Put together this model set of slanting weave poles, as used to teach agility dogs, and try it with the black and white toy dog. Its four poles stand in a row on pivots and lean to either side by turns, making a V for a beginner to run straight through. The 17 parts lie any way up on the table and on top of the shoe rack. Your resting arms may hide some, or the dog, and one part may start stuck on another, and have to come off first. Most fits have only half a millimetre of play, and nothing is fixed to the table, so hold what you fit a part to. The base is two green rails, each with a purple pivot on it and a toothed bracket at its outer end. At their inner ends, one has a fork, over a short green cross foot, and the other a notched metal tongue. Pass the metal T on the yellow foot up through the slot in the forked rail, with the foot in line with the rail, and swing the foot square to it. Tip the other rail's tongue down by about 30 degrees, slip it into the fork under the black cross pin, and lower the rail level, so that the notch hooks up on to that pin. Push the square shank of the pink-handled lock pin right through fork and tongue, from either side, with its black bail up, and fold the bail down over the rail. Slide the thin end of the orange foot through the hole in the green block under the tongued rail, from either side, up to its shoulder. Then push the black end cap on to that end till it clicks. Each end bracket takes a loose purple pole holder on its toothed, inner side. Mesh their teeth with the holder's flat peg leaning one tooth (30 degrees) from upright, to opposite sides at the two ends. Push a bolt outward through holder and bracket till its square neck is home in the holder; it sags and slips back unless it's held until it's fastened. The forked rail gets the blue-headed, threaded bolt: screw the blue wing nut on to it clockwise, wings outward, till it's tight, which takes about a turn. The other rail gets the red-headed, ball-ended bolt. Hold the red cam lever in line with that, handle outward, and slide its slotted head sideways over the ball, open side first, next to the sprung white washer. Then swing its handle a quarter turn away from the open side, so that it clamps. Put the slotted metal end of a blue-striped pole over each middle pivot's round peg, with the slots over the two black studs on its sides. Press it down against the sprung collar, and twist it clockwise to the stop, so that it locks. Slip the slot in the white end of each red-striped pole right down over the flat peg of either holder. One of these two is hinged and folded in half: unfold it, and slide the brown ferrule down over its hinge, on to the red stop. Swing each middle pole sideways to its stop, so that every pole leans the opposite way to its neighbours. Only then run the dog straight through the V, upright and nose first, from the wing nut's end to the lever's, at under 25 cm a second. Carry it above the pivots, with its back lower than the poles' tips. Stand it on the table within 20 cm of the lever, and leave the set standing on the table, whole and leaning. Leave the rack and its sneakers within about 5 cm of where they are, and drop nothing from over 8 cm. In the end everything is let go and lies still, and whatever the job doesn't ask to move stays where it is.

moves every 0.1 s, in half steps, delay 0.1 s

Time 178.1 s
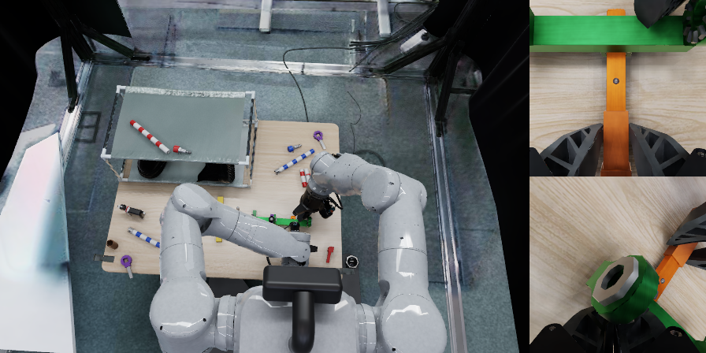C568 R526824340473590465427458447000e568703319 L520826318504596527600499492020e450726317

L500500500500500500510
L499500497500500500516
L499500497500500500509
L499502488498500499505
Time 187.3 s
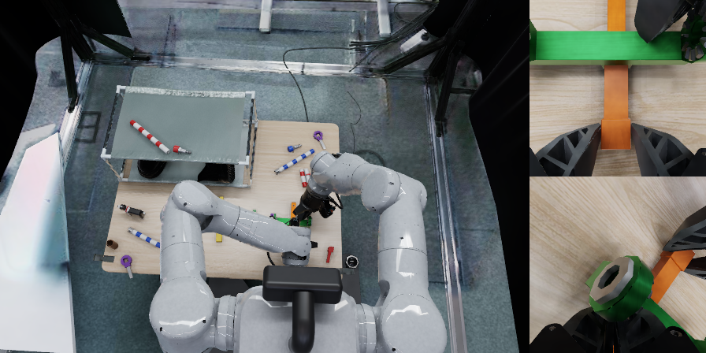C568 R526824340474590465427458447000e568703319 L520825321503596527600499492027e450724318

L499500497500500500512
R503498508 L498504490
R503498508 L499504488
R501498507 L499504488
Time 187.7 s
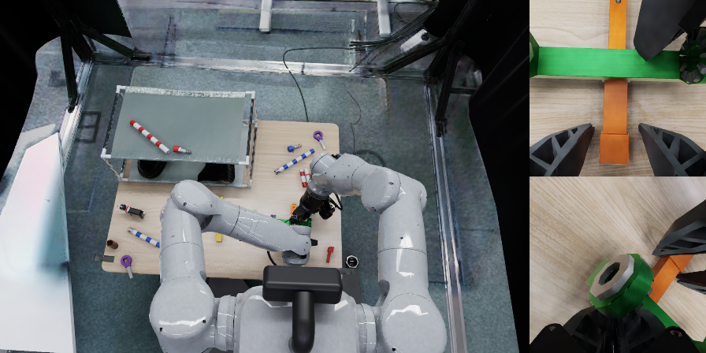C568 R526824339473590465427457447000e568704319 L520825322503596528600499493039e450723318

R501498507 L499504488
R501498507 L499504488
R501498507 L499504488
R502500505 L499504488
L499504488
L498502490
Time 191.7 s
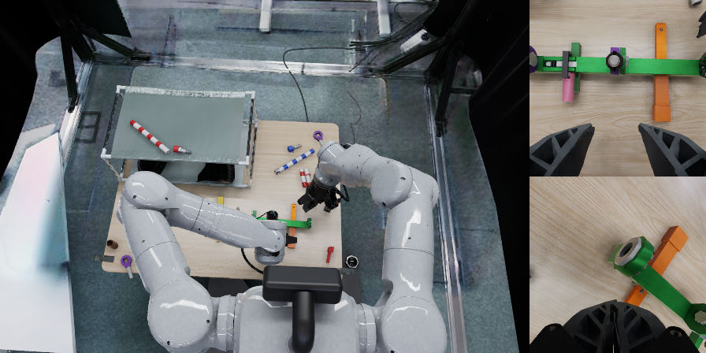C568 R532815346474592472417464457000e572694319 L502802319503596527600499492039e429708317

R525488509506534487509e510460498
R530494507506532485513
R528494506505532485506
R528492506505532485513
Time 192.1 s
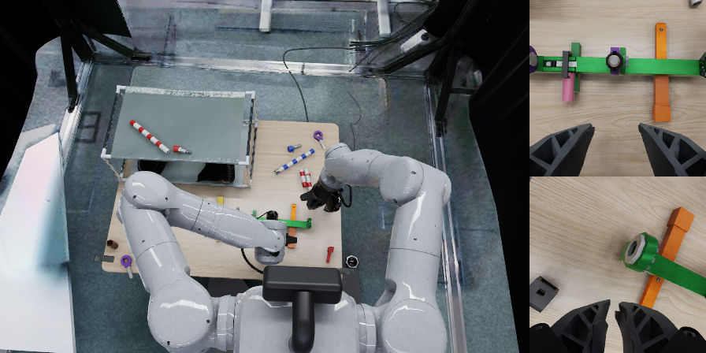C568 R537814348478596481406474478014e575688318 L502802319503596527600499492039e429708317

R525492507506534485509
R526494505506534485513
R526494505505532485509
R528494506504532486514
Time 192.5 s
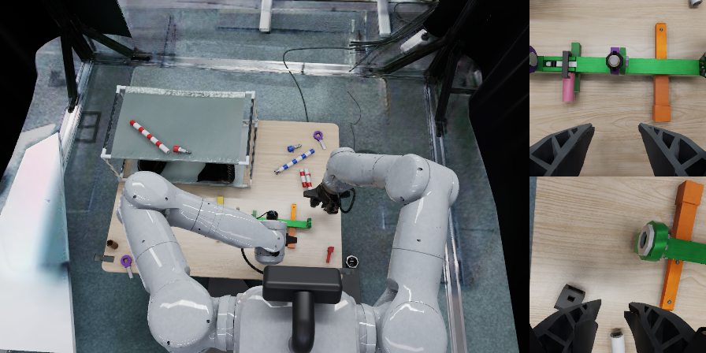C568 R542813350485598490401485502030e576684318 L502802319503596527600499492039e429708317

R525494507506534487510e515490496
R516496503504520491506
R506494501502516495506
R511494505503520493506
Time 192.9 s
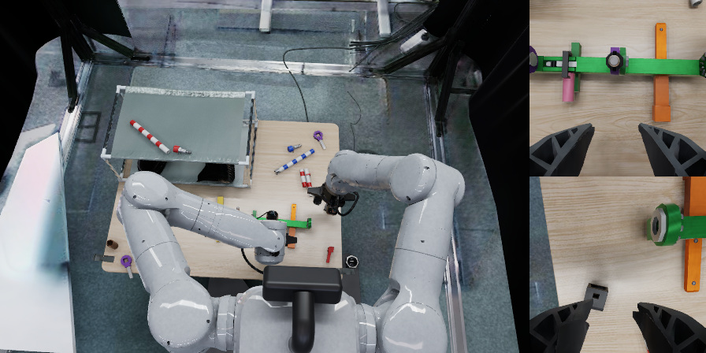C568 R547813351491600496402492519042e578682317 L502802319503596527600499492039e429708317

R514494504503520493500
R505496502502510496500
R504496502502510496500
R507496503503516493500
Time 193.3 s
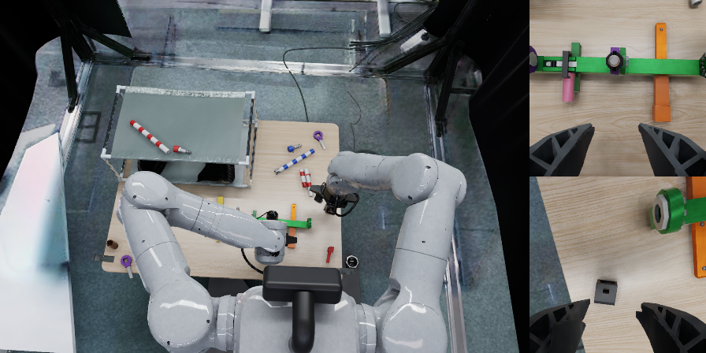C568 R550813351495600498405496530045e578682317 L502802319503596527600499492039e429708317

R509494504501518492500
R507494503501516494500
R503496503502508496500
R497496503
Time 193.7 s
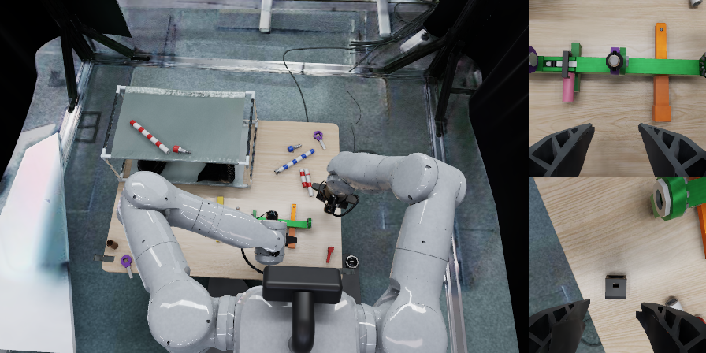C568 R552812352500600500408500540045e578681317 L502802319503596527600499492039e429708317

R496496500
R496496500
R496498500
R496498500
R496498500
R496498500
R496498498
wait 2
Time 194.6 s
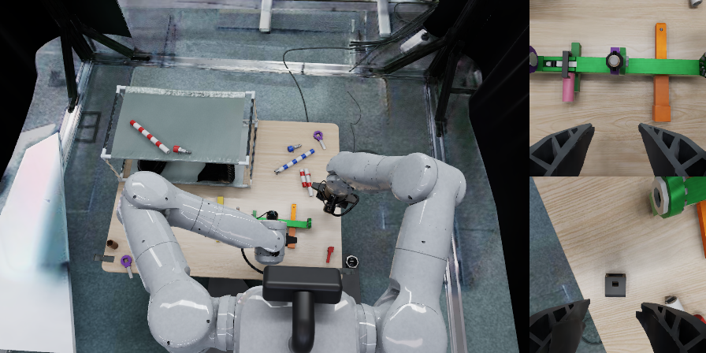C568 R552812352500600500408500540045e577682317 L502802319503596527600499492039e429708317

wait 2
R498520499
R497538497
R499544493502500501500
R501536494
R504530495
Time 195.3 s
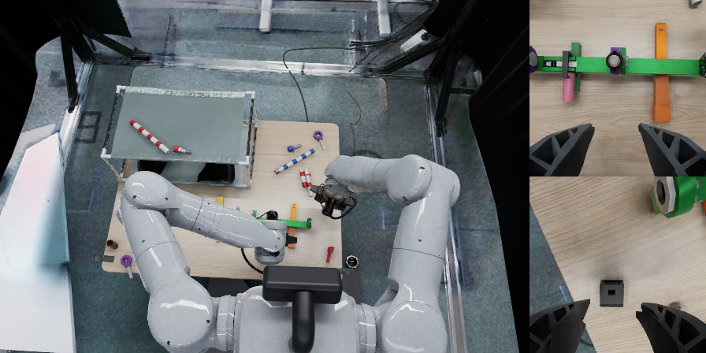C568 R551819352499600501408499540045e577686318 L502802319503596527600499492039e429708317

R503526497
R503522497
R501518498
R503518499
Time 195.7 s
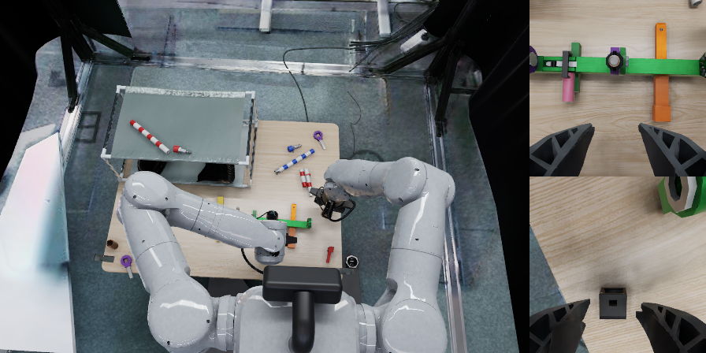C568 R551822351499600501408499540045e576690318 L502802319503596527600499492039e429708317

R503518499
R503518499
R503512499
R503506499
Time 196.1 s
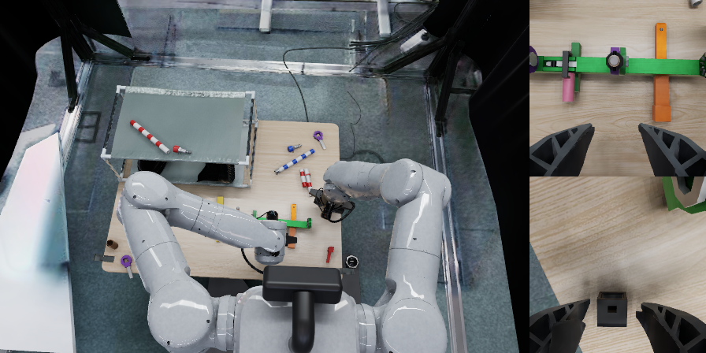C568 R551825351499600501408499540045e575692318 L502802319503596527600499492039e429708317

R503504499
hold
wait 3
R500500500500500500465
R500500500500500500465
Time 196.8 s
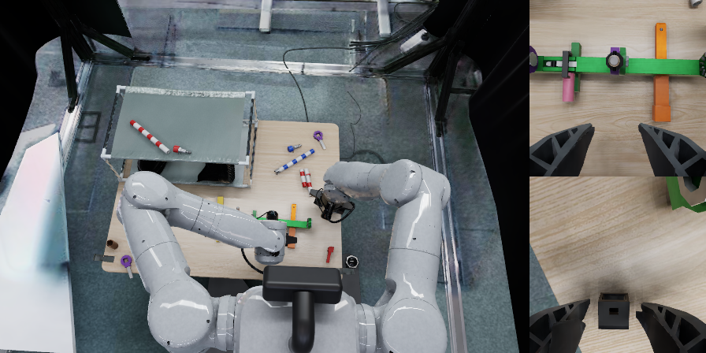C568 R551825351500600501408499540034e575692318 L502802319503596527600499492039e429708317

R500500500500500500477
R500500500500500500488
R500500500500500500488
R500500500500500500487
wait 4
R500484500 L502502501502516505500
R500466500 L505506502502534510500
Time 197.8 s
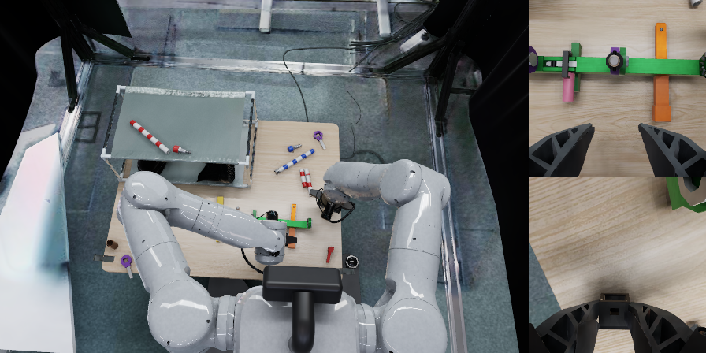C568 R551825351499600501408499540024e576691318 L503802318503596527599500488039e431707318

R498450504 L508506506505542513500
R495444507500498500490 L509508508506544516500
R469456515500492500490 L510508507506550516500
R447472521500486500490 L509508508508552517500
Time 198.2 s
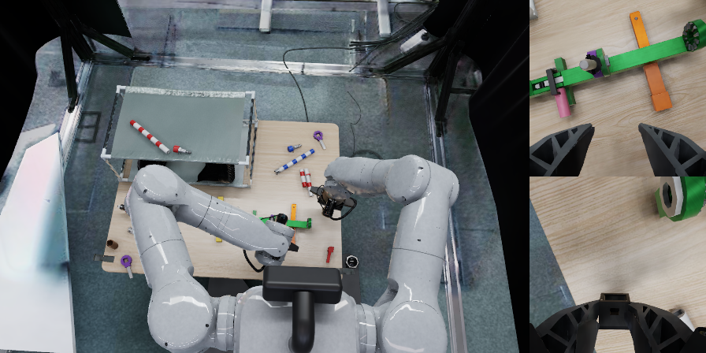C568 R550816352500600500407500538024e575686318 L505804319503596529589511455039e437704321

R427486527499480502490e468512508 L508510508507554518500
R420494533501478503490e464524508 L510510507507558518500
R417506529501480503490 L511510509507558518500
R421514527499480502490 L509510508508558521500
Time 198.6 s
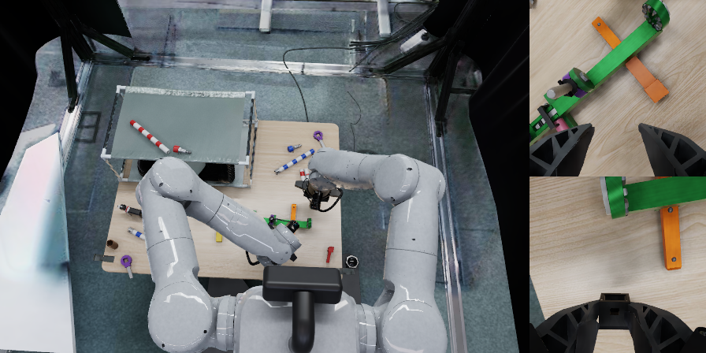C568 R535814358499600500403499524024e568689319 L507806319503595532561523424039e445700323

R436532522500480500490 L509510508508556521500e536492507
R448546519500480500490 L510510507507556523500e533494505
R459550508497484501490 L511510505506556522500
R468546508498488499490 L513510506506558522500
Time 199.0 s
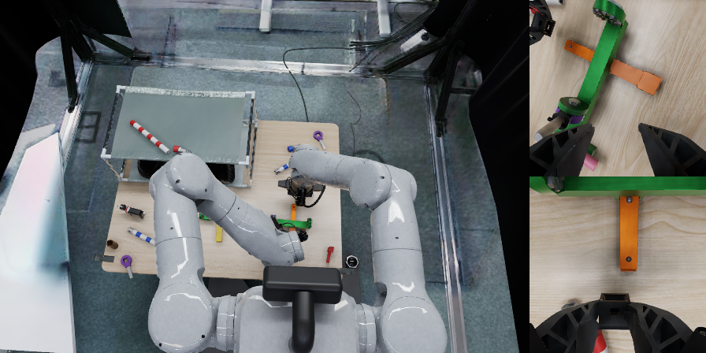C568 R524822362499600500401499510024e559697320 L510808320503594535520534408039e453697325

R485526504500492500490 L510508511507556523500
R494510499e503516497 L509510508507556523500
Re511506500 L509510508507556523500
L509510508508556526500
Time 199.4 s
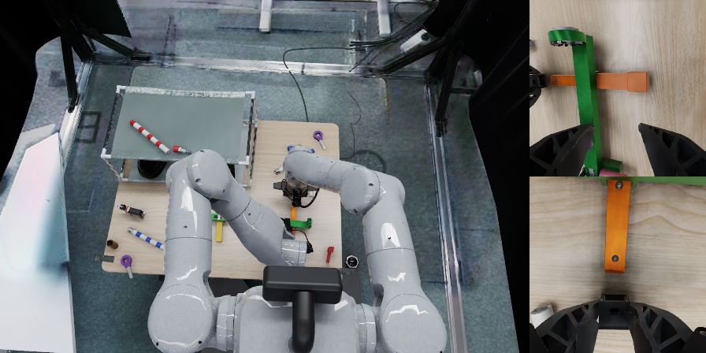C568 R522825363499600500400499507024e556702319 L512810320503592538475538411039e465692325

L511508509508556526500e593452486
L509508508508556526500e601448479
L508506517510556526500
L507508514508554526500
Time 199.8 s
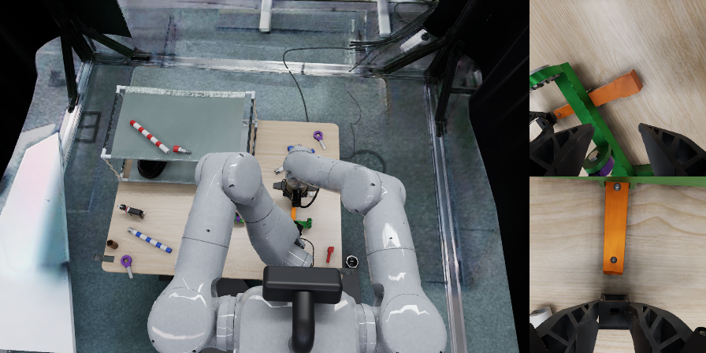C568 R522825362499600500400499507024e556703319 L515812321503591541435533431039e482685321

L510506513508552526500
L509506510507550525500
L511506509507546523500e543494477
L509506510508542521500e529502484
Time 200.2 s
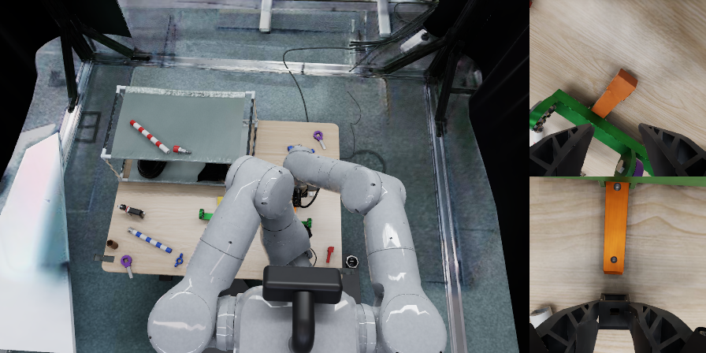C568 R522825363499600500400499507024e556703319 L517813322503589545410522462039e496681315

L508508506505540519500
L509506504505540519500
L508504508507536518500e498514504
L509506504505532518500e492518508
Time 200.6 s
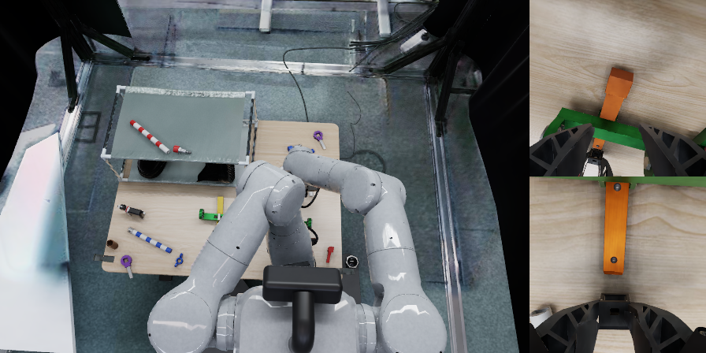C568 R522825362499600500400499507024e556703319 L518814323504588548401509491039e500682313

L509508500503528514500
L511506500501526512500
L504504502501516507500
hold
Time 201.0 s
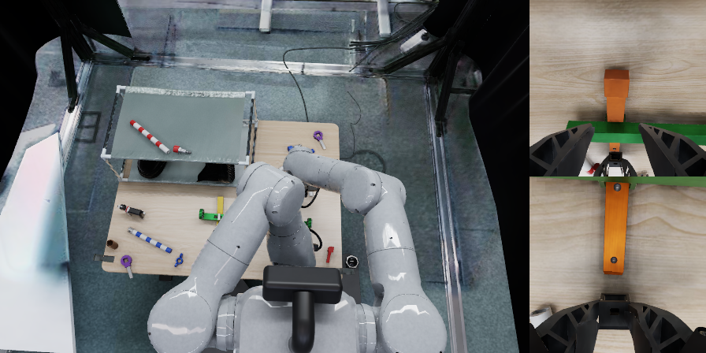C568 R522825362499600500400499507024e556703319 L520815323504587549400500508039e500684313

hold
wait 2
L503518508
L503532512
L503534514497500501500
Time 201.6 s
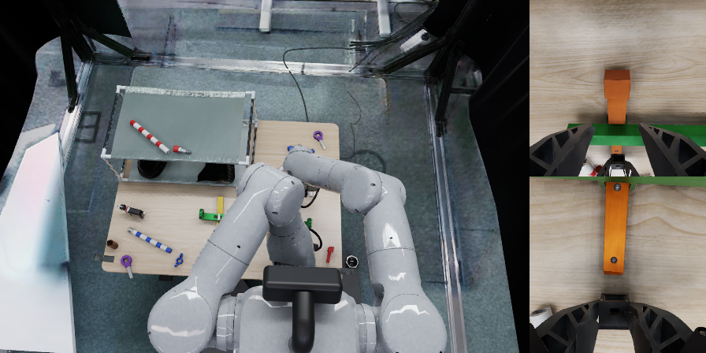C568 R522825362499600500400499507024e556703319 L520818325505587549400501509039e499686314

L500520509e470528519
L500514511e464530523
L500518504
L505518504
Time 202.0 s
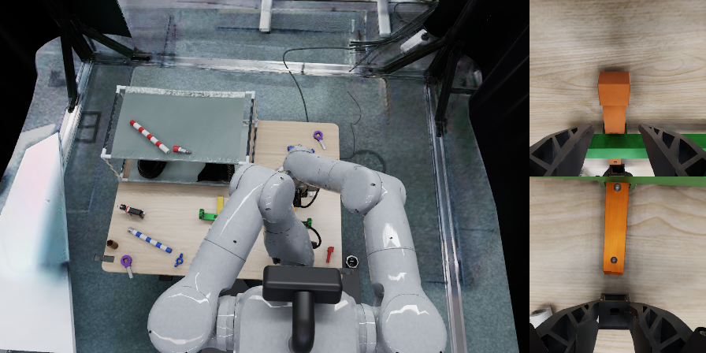C568 R522825362499600500400499507024e556703319 L520822326505588548400500509039e495692317

L501514507e475522513
L499510506e469524517
L499510502
L503510503
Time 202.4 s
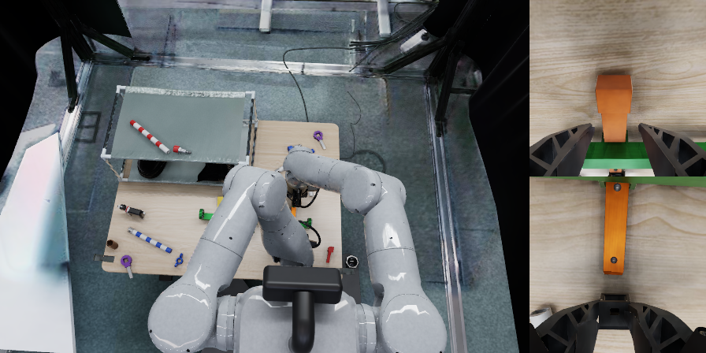C568 R522825362499600500400499507024e556703319 L520825328504588548400500509039e491696318

L502510505
L499508506e473520512
L500504504e473516512
hold
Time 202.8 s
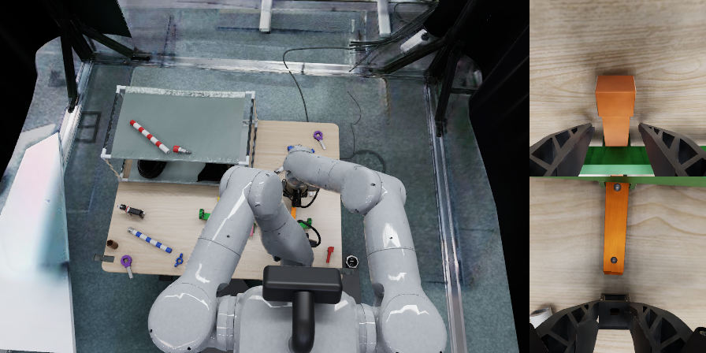C568 R522825362499600500400499507024e556703319 L520826329504588548400500509039e489698319

L503500497
hold
hold
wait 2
L500500500500500500470
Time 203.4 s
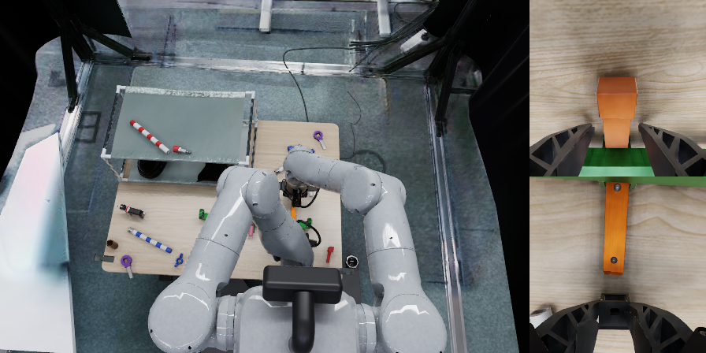C568 R522825362499600500400499507024e556703319 L521826329504588548400500509039e488699320

L500500500500500500470
L500500500500500500482
L500500500500500500490
L500500500500500500490
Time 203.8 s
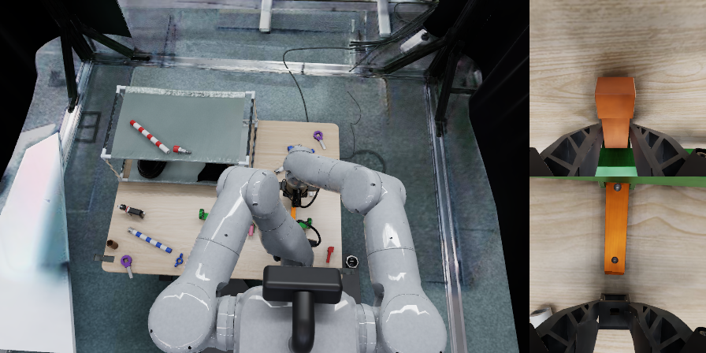C568 R522825362499600500400499507024e556703319 L521826329504588547400500509020e488698320

L500500500500500500490
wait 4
L500494500
L500490500
L500486500
L500486500e476500509
L500490500e476504509
hold
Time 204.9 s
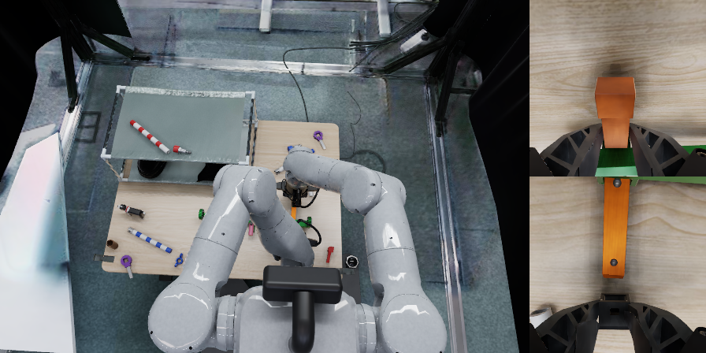C568 R522825362499600500400499507024e556703319 L520824329504588548400500509020e486698321

hold
hold
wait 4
R501498494498502499490
R501496487
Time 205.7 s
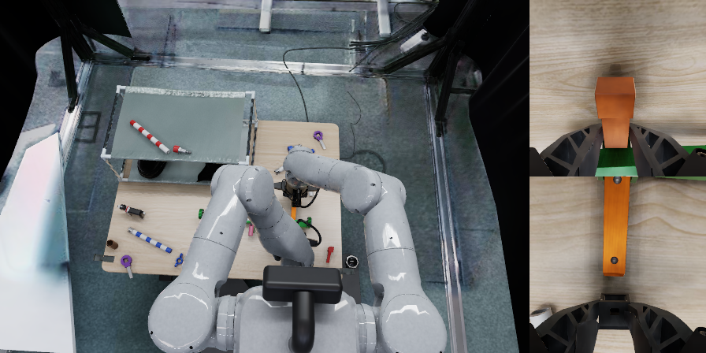C568 R522825362499600499400499507024e557702319 L521824328504588547400500509020e485698321

R499496488
R500494491498500499490
R498494490
R498492490498502499490
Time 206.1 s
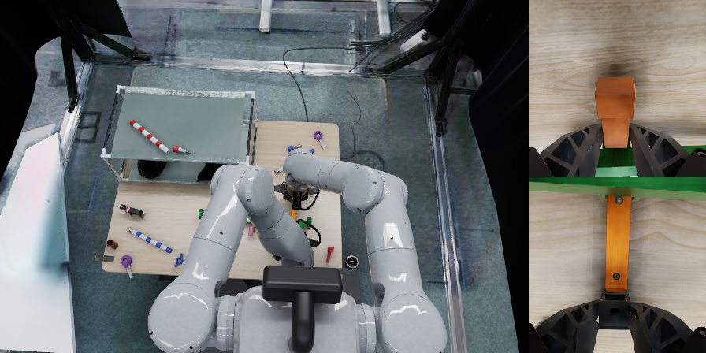C568 R522825359500600497400500507024e557701319 L521824328504588547400500509020e485698321

R498494495
R499496502
R500498504
R500498504
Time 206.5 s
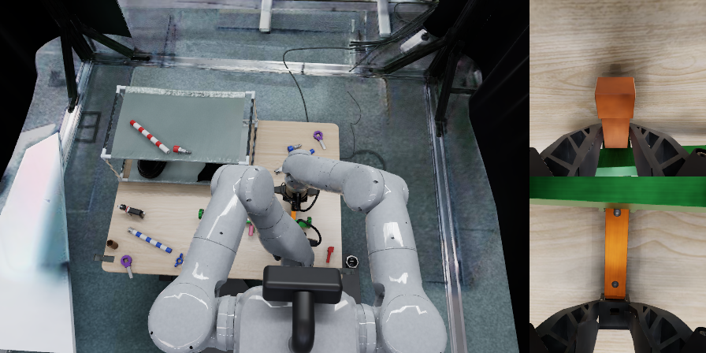C568 R522824358500600497400500508024e557701319 L521824328504588547400500509020e485698321

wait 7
R499498502
R501498503
hold
hold
hold
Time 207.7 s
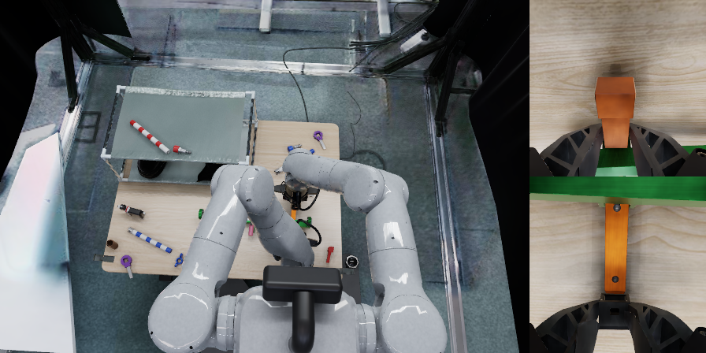C568 R522824359500600497400500508024e557700319 L521824328504588547400500509020e485698321

hold
R500500496
R499498493
R498500490502498501490
R498500490
R499500488
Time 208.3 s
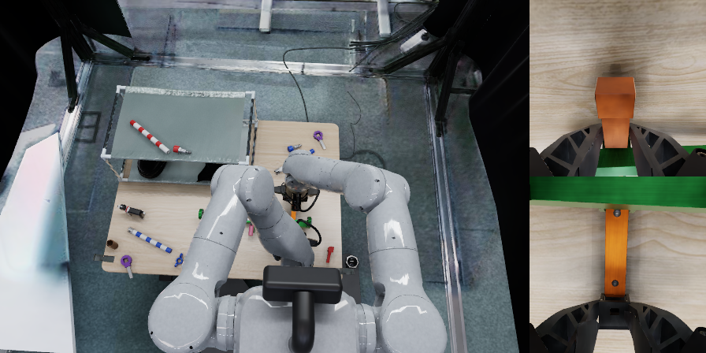C568 R522824357500600498400500508024e558700320 L521824328504588547400500509020e485698321

R500500489
R499500493
hold
hold
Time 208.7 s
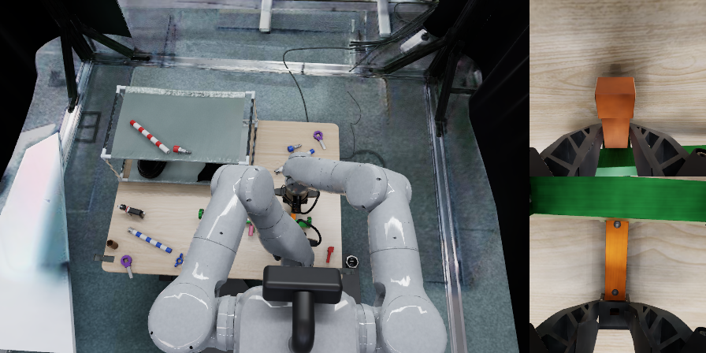C568 R522823356500600498400500508024e558699320 L521824328504588547400500509020e485698321

hold
R501500494
R499500488
R499500488
R499500488
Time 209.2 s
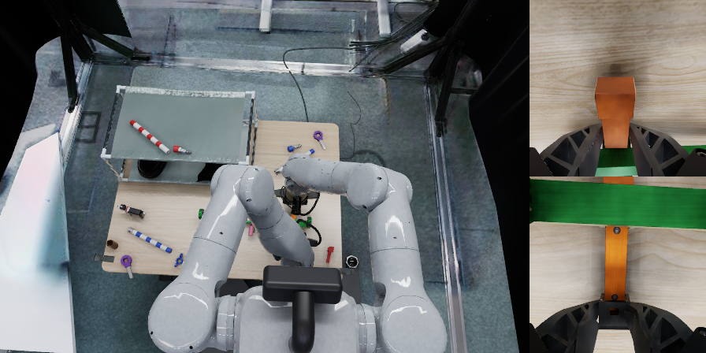C568 R522823355500600498400500508024e559698320 L521824328504588547400500509020e485698321

R499500488
R499500487
R497500486
R496502483
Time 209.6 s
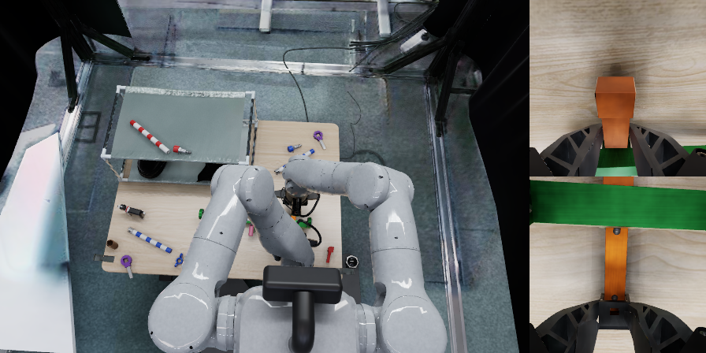C568 R522823354500600499400500508024e559697320 L521824328504588547400500509020e485698321

R496502483
R497502486
R497504488
R497502492
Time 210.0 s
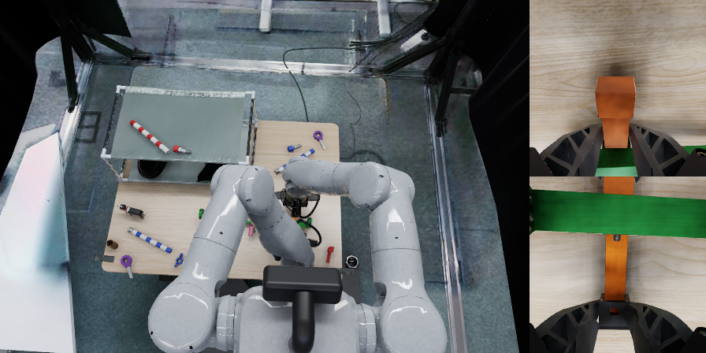C568 R522823353500600499400500508024e559697320 L521824328504588547400500509020e485698321

R499502493
R499502493
R499502493
R499502493
R498502495
hold
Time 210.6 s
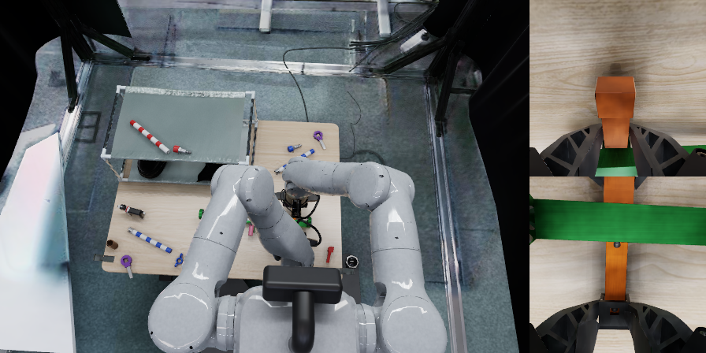C568 R522823353500600498400500507024e559697320 L521824328504588547400500509020e485698321

hold
R498502499502502501516
R498502499502502501516
R500500500500500500512
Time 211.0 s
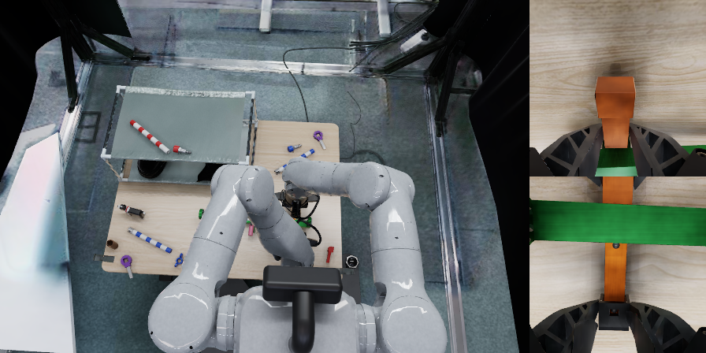C568 R521823352500600499400500508037e559697320 L521824328504588547400500509020e485698321

hold
hold
hold
hold
hold
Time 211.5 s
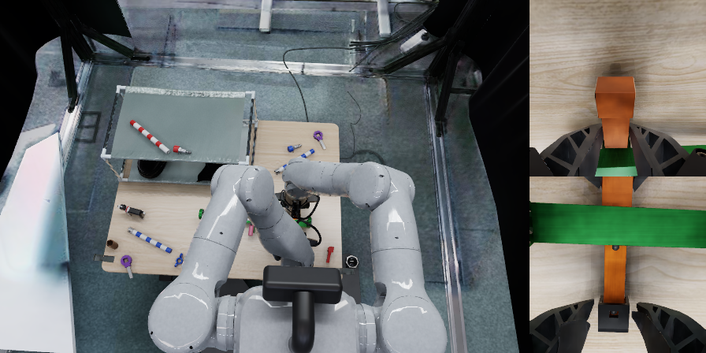C568 R521823352500600498400500508038e559697320 L521824328504588547400500509020e485698321

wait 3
L500504500
L500510500
L500508500
L500508500e482518505
L500512500e479524504
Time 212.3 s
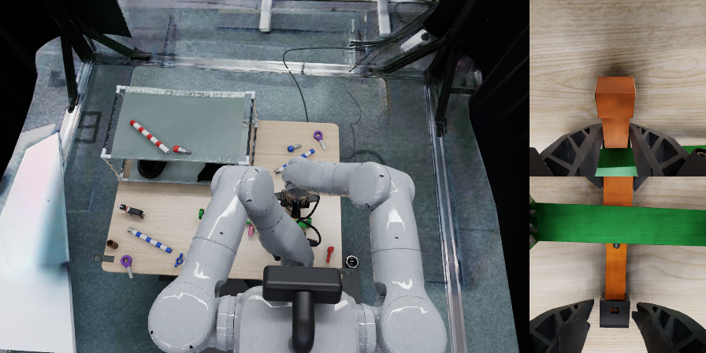C568 R521823352500600499400500508038e559697320 L520825329504588548400500510020e484700321

L502510496
L502504496
hold
hold
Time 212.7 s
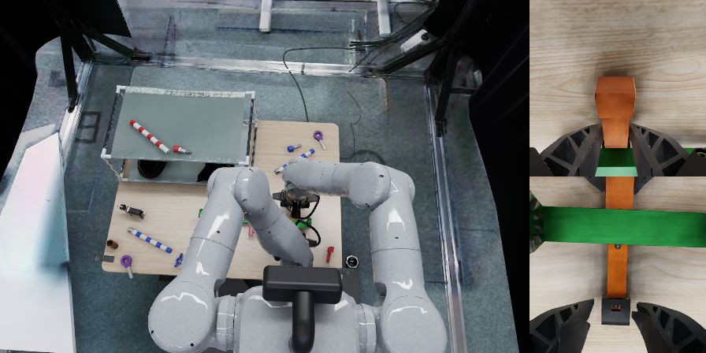C568 R522823352500600499400500508038e559697320 L520826329504588548400500509020e482702321

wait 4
L501500498500500500516
L501500498500500500516
L501502498500500500512
hold
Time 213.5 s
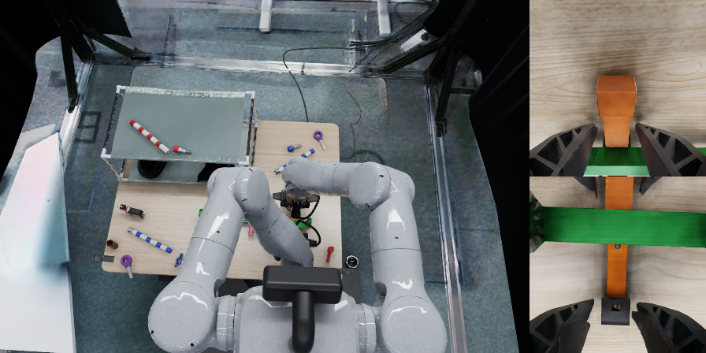C568 R522823352500600499400500508038e559697320 L521826329504588548400500509034e482702321

hold
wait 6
R500484500
R500466500
R502452505501504503500
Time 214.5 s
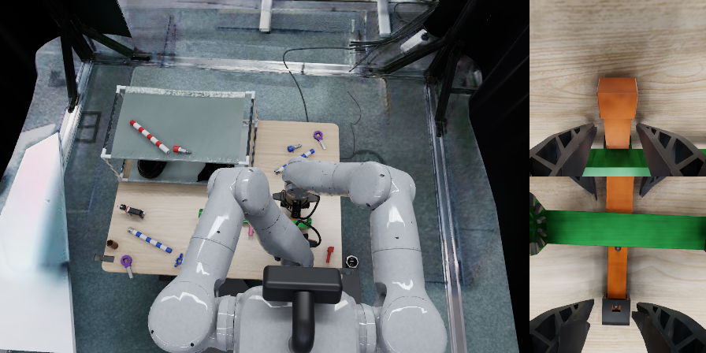C568 R521821352500600498400500508038e560695320 L521826328504588548400500509035e482702321

R504448511500508504500
R511460520500522509500
R514474528499536513500
R522490534498548519500
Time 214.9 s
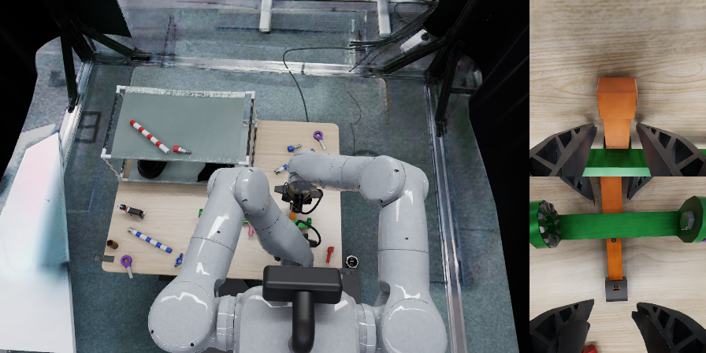C568 R523813354494600497403494523038e567691319 L521826328504588548400500509035e482702321

R525498542499554523500e569526491
R530504541497558523500e571534487
R529506539496558524500
R527506538496556524500
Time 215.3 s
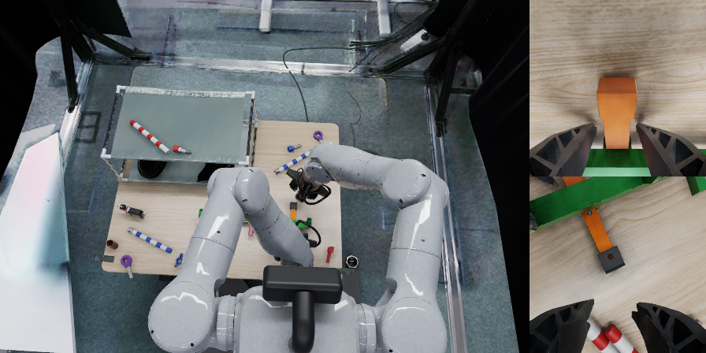C568 R528813363477597502421480558038e578695317 L521826328504588548400500509035e482702321

R531506540497558523500
R528504541497558523500
R528506541497558523500
R528506541497558523500
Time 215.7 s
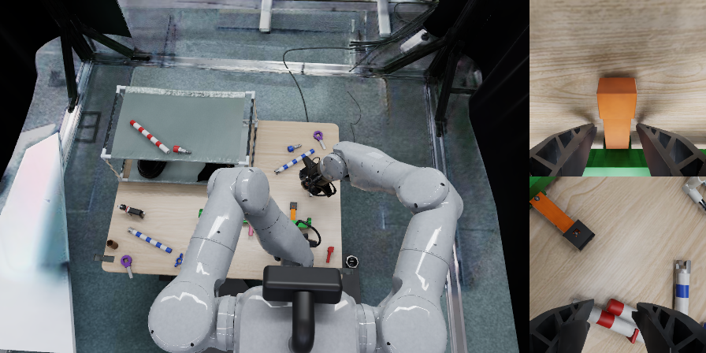C568 R533813371463592512456472585038e588700314 L521826328504588548400500509035e482702321

R529506539497556523500e544542474
R529506539497556523500e541544470
R528506536496558524500
R528506536496558524495
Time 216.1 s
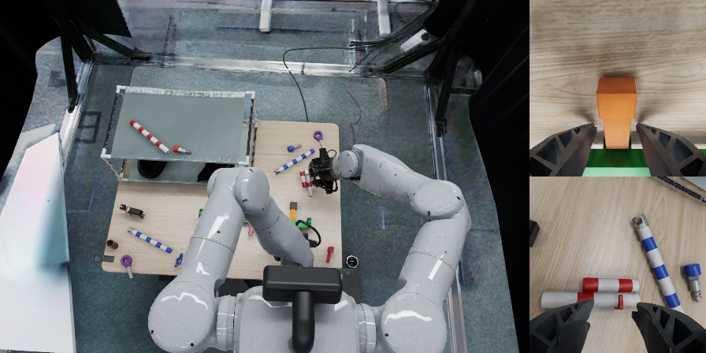C568 R538814379456586526498470595038e595707309 L521826328504588548400500509035e482702321

R532508538495558522495
R532508538495556522500
R529506539497556523500
R529508534497554521500
